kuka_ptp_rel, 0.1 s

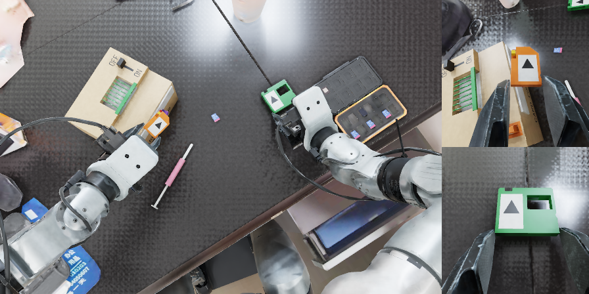R joints -46 -70 104 4 90 -34 -13, 306 -236 18, 80 17 -58, 20 -98 0, 53. L joints -81 68 -93 -26 -60 13 11, 316 17 134, 56 -66 -51, -83 -41 -38, 25. Camera 142 -47 720, 19 -6 -98, -35 -94 -1

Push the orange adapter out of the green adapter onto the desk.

R: PTP_REL {A1 0.33, A2 0.47, A3 -0.04, A4 0.66, A5 0.06, A6 -0.27, A7 0.14}
R: GRIP(13.1)
L: GRIP(0.0)
